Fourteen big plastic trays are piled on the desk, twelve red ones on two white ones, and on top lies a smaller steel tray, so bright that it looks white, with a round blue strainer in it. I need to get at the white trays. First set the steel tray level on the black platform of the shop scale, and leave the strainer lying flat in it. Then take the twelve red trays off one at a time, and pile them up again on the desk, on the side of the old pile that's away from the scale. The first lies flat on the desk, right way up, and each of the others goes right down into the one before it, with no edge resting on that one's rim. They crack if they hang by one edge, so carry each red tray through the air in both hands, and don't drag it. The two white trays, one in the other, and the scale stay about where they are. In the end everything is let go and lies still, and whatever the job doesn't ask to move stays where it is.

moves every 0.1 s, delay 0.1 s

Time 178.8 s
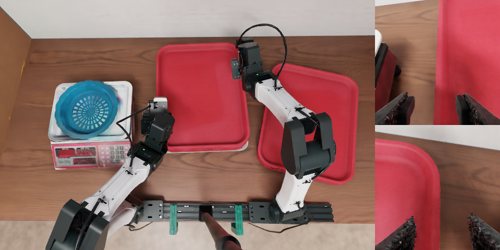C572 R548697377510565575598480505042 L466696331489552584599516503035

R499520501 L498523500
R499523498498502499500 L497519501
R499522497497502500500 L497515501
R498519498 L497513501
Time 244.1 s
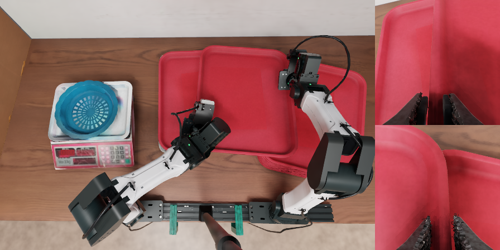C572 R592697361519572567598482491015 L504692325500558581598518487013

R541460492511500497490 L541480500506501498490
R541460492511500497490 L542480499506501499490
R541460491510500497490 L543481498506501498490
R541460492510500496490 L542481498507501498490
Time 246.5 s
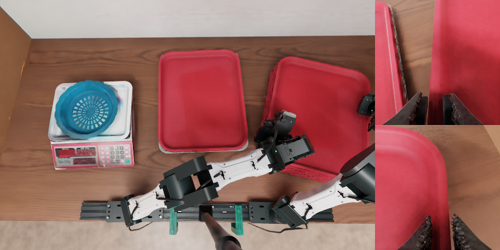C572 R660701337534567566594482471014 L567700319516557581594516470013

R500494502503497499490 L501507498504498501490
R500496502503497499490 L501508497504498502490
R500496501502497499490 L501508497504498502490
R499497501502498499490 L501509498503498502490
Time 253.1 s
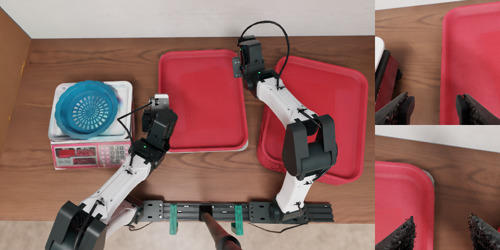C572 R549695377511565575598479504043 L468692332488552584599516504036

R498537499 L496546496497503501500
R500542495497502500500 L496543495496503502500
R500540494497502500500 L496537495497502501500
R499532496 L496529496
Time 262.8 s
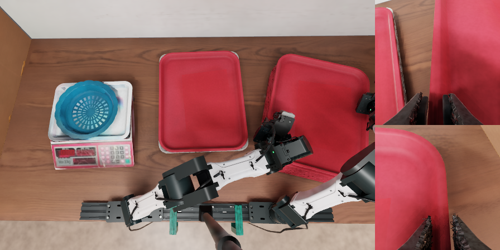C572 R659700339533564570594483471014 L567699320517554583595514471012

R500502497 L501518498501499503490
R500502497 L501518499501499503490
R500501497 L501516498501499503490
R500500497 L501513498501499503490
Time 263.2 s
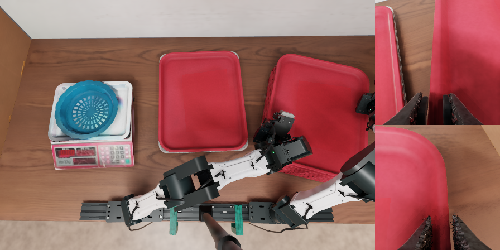C572 R659701339533564570594483471014 L567700320517554583595515471012

R500500497 L501513498501500503490
R500500498 L502511498
R500500498 L501511498
R500500498 L501511498
R502499497 L503511498
R503499497 L504511498501500503490
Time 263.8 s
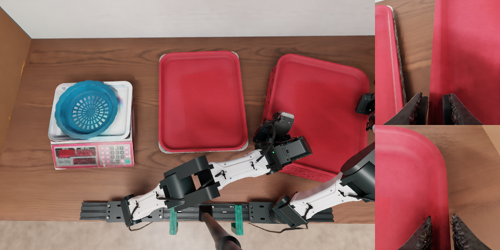C572 R659701339533564570594482472014 L567701320516554583595515472012

R509491501503500498506 L504509496501499502507
R514482505507502497500 L503505495
R512482506507501497520 L503503496500499501520
R511483506506501497520 L503503496500500501520
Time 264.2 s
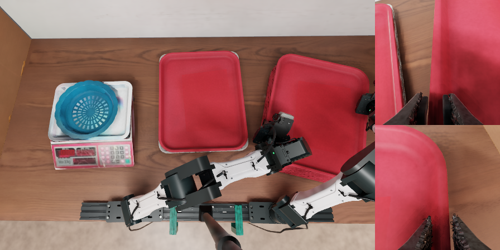C572 R660701339533564570594482472018 L566703319515554583595516472016

R510485504505502498510 L504501497500500500511
R510486503505502499500 L505500497
R510486503505502499500 L505500497
R509486504505502499500 L506500497
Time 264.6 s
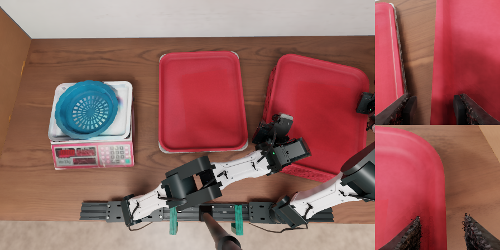C572 R660701339534563570594480472033 L566703319514554583594518472031

R506482503504501500500 L505492497
R503477502502501501500 L504483498
R498467501500500501500 L503466500501500498505
R494456501500499501500 L503449502501500497505
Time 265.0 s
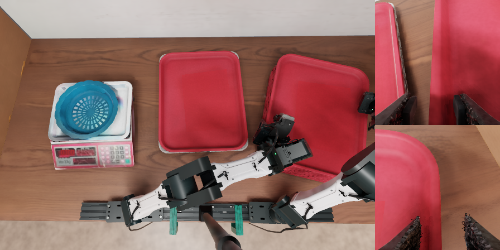C572 R661700339533564569594481472033 L566702319513555582594520472032

R489450504502498498506 L498447503502499496500
R485445508504498495506 L493448504503499494500
R475451513505497494500 L480457505503498494500
R464460518505496495500 L469461507503497494500
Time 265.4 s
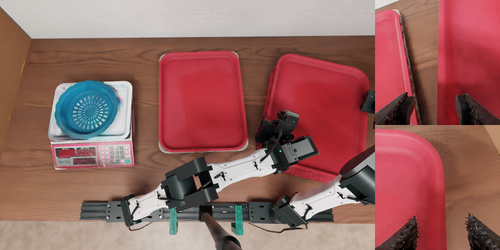C572 R658695337531568566595484473038 L566695318512556582593522472035

R457469519504496496500 L462469506502497495500
R454478515503497498500 L457477509502496497500
R454484512503498499500 L455483511501495498500
R456486511503499499500 L456485510501496498500
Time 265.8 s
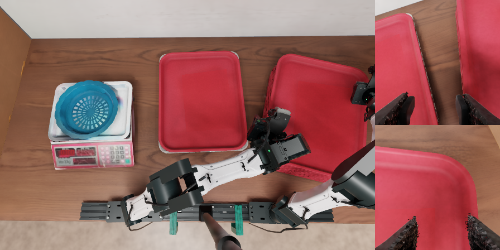C572 R644690344528567569596481479038 L555690319511555583595520475035

R456485511503499499500 L457485509501496497500
R456484512503499499500 L456485508501496497500
R457484512503499499500 L457485508501496498500
R456484511504499499500 L457487507501497498500
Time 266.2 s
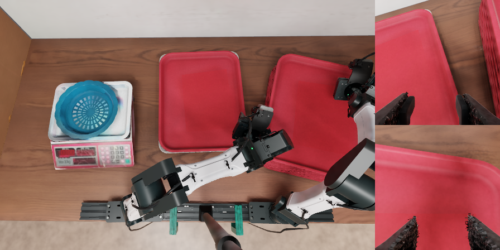C572 R632690349525567570597481483038 L544689321508554584596519479035

R456484511504499499500 L457488507501497498500
R457485510504499500500 L457489506501497498500
R457484511504500500500 L457489506500497498500
R457485510503500500500 L457490506500498498500
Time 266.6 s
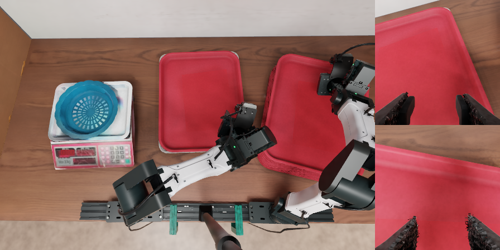C572 R619690354523567571597481487038 L532688323504554584597519483035

R458485510503500500500 L458491506500498498500
R458484509504500499500 L458492505500498498500
R458484509504500499500 L458493504500498499500
R458484509504500500500 L459494504500498499500
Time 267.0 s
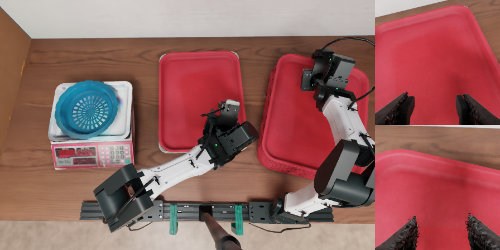C572 R605690358521567571598480490038 L519687325501554584597518487035

R459484510504500500500 L459494504500498499500
R459484511504500500500 L458495504500498499500
R460484513504500500500 L459495503500498499500
R459484515504499500500 L460496503500498499500
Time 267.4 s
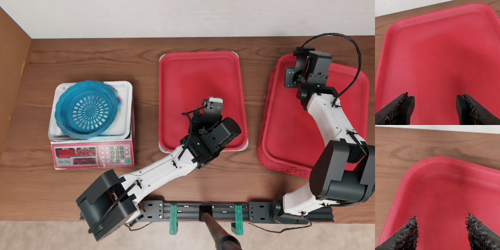C572 R591690362518567572598480494038 L507687327498554584598519491035

R459486517504500501500 L460496502
R460491516502500501500 L460497502500499499500
R459493516502500501505 L460497502500499499500
R459492516502500501505 L461498502500499499500
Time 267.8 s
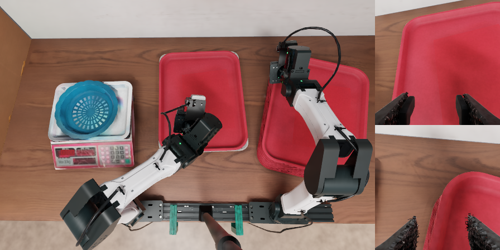C572 R578688367516566573598479497040 L494686328495554584598518495035

R459490516502499501500 L462499501500499499500
R458490516 L462499501
R458490516503499501500 L462499501500500499500
R459491515503500501500 L464499500500500500500
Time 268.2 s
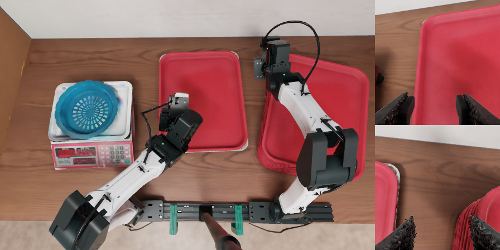C572 R565689372513566574598479501043 L481686330491554584598517499035

R460494514503500500500 L466502500
R460495514502500500500 L466504500500501500500
R469502511 L474512499
R478508508502501501500 L483518497500502500500
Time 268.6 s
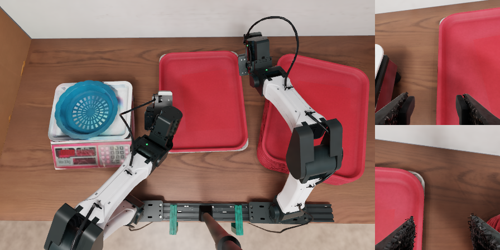C572 R552690376511566574598479504043 L470687332488553584598517503035

R489519505503502501500 L492531496
R494528503503502501500 L494540496
R496540497 L495548495497502501500
R496549493496501500500 L494550493496501501500
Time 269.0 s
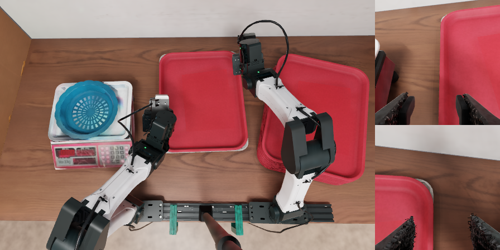C572 R549695379511562577598479502043 L468695332490551585599516503035

R495547493497500500500 L494545494497501501500
R495531494 L494531494
R495526494 L494528494497501501500
R494522495 L495524495
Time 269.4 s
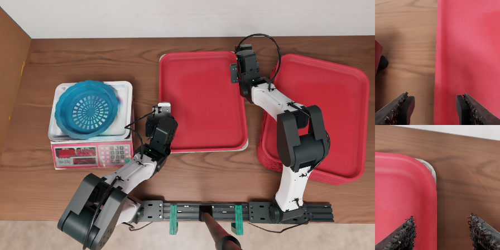C572 R550708378512564576598479503043 L468707332489553584599517502035

R494524495 L494526495
R495525494 L494524493
R495522494 L494519495
R495517495 L494516495
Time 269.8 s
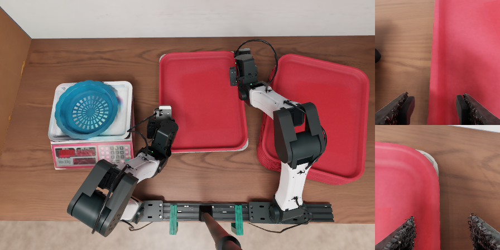C572 R550714378512564576598479503043 L468714332489553584599517502035

R495514495 L494514495
R494513495 L494513494
R495514495 L495512495
R495514495 L494512495
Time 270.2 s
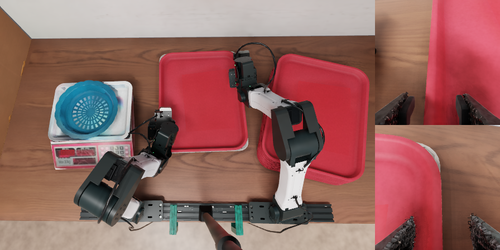C572 R550717378512564576598479502043 L468718332489553584599517502035

R495513494 L494510495
R495510494 L494507495
R494507495 L495504495
R494505495 L495503495
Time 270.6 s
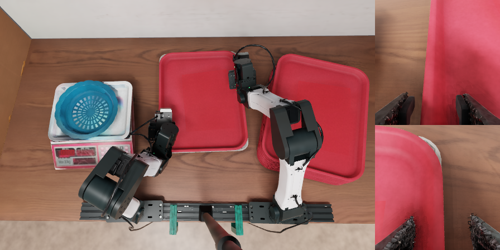C572 R550719378512564576598479503043 L468720332489553584598517502035

R494505495 L495502496
R494505495 L496501497
R495505495 L498499499
R495504496
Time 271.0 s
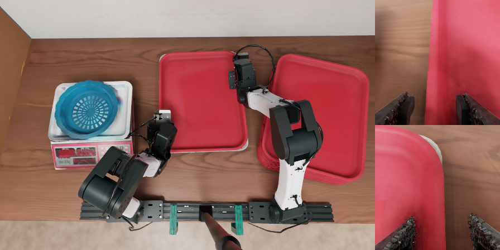C572 R549719378511564576598479503043 L467721331490554584598517501035

R497502498
R499502498
R500502499
R501502499
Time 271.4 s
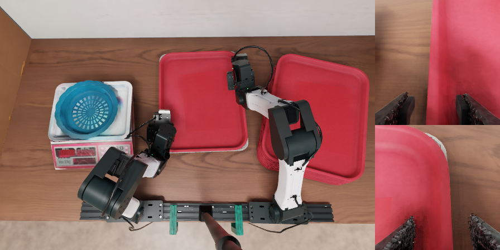C572 R548720377511564576598480503043 L466721331490554584599517501035

hold
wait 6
R500501499499500499460 L500500500500500499464
R500501499499500499460 L501499500500500499464
R500499501500500500483 L500500500500500500486
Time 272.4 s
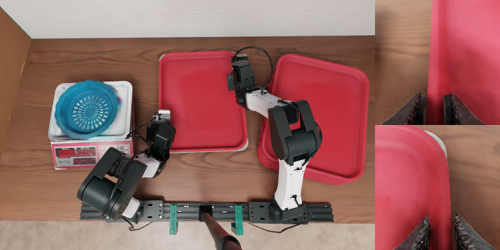C572 R548720377511564576598480502017 L466721330490554584599517501014

R499499501500500500485 L501500500500500501486
R499499501500500500485 L501500500500500501486
R499499501500500500485
R498480508505500500490 L502485506504499499490
R497461515509501501490 L503470511508499498490
R498448513508501501490 L503455511508499498490
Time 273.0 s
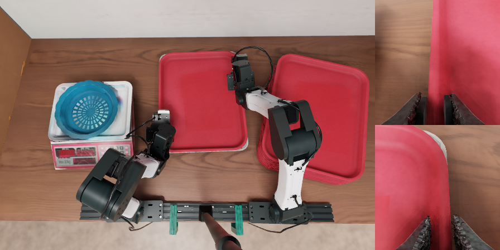C572 R548720377511565576598480502016 L466720330490554583599516501014

R500435511507501500490 L504444510507499499490
R502423510508501499490 L505435511506500499490
R503426513511501499490 L505446514508500498490
R504419515512501498490 L505443515509499498490
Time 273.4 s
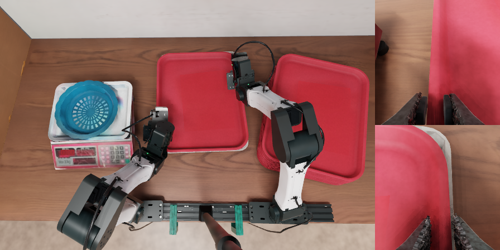C572 R547716375509570571598483504016 L465711328489557581598517501014

R505418512510501498490 L506441513507500498490
R505426512511501498490 L506448513507500498490
R504418513513501499490 L506443514509500498490
R505430512513501498490 L506455514508500499490
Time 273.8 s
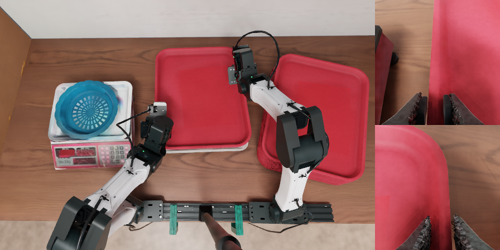C572 R547707375510571569598482505016 L465701328489558581598517501013

R507424510512501499490 L507448512507500499490
R509417507511501498490 L507440510506501499490
R508422508512501499490 L506446511507500498490
R507428512515501499490 L506457513510500498490
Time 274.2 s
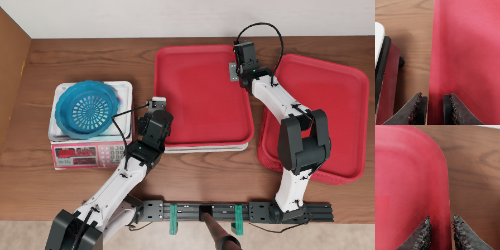C572 R547700375510573567598481506016 L465692328489560579598518500013

R514439508513502499490 L512466511508500498490
R521446503510502499490 L517469508507501499490
R533446499511503499490 L529470508507502499490
R542446496512504499490 L539472508508503498490
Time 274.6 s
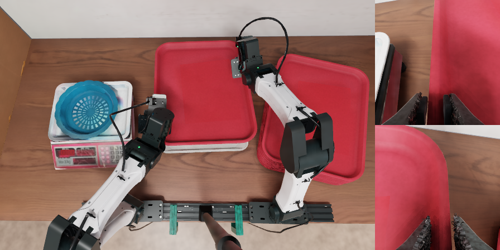C572 R549695375511572568598481505016 L467688328489559580598518500013

R548453492511504499490 L543478506506503498490
R547461490510504499490 L544483504505503498490
R546464490510503500490 L543485503505502499490
R545464490510503499490 L543485503505502498490
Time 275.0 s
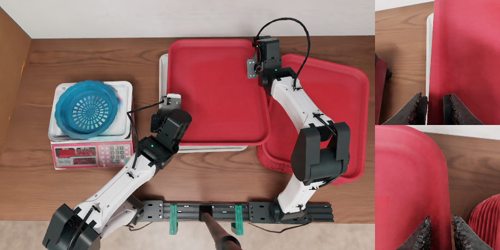C572 R563692371514571569598480501016 L479685328493557582598518496013

R545462490510503499490 L543484503505502498490
R545462491510503499490 L543484503505502498490
R544462491510503499490 L543485503505502498490
R544463490510502499490 L543486502505502498490
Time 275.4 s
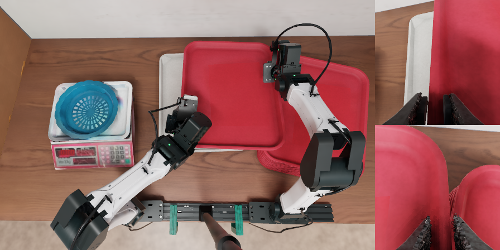C572 R579692366517571568598481496016 L493685326497557582598518491013

R545464490510502499490 L544486501505501498490
R545464490510502498490 L544486501504501498490
R545464490510502498490 L544487501504501498490
R544464490510502498490 L544487501505501498490
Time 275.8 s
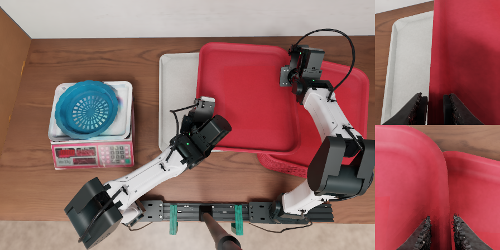C572 R591692362519572567598482492015 L504685325500557582597519488013

R544463490511502497490 L543488501505501498490
R544463489511502497490 L543488500505501498490
R544464489510502497490 L544488500505501498490
R543463489510502497490 L544488500505501497490
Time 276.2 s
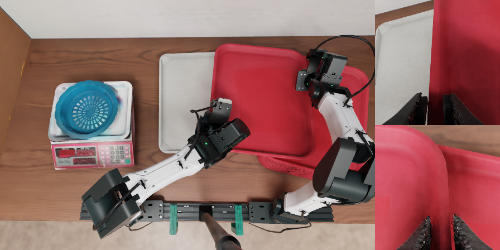C572 R605692357521572566598483488015 L516685324503557582597519484013

R543463489510502496490 L544488500505501497490
R543463488510502496490 L544489499505501497490
R544464488510501496490 L544489499504501497490
R544464489510501496490 L545490499504501497490
